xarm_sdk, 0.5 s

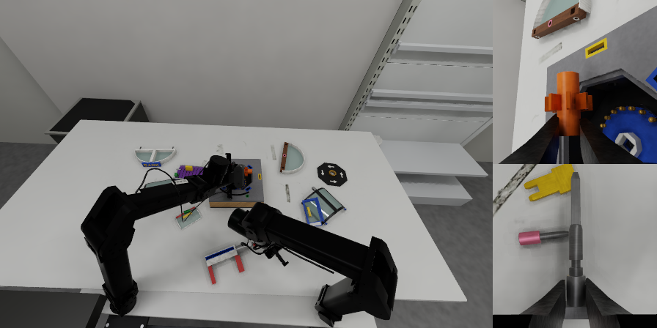R 170 -130 55, 20 -28 -94, -81 -59 0, 16. L 433 -20 98, 67 -56 -49, -61 -4 -79, 18. Camera -59 -33 739, 64 -1 -77, 2 -100 3
right.set_servo_cartesian([169.6, -129.9, 54.9, 179.8, -19.8, -53.9])
right.set_gripper_position(154)
left.set_servo_cartesian([433.5, -20.3, 98.3, -121.9, -21.8, -117.1])
left.set_gripper_position(170)

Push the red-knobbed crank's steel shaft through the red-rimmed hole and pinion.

right.set_servo_cartesian([169.3, -130.6, 57.4, 179.8, -19.8, -53.9])
right.set_gripper_position(0)
left.set_servo_cartesian([433.5, -20.3, 98.2, -121.8, -21.9, -117.0])
left.set_gripper_position(0)
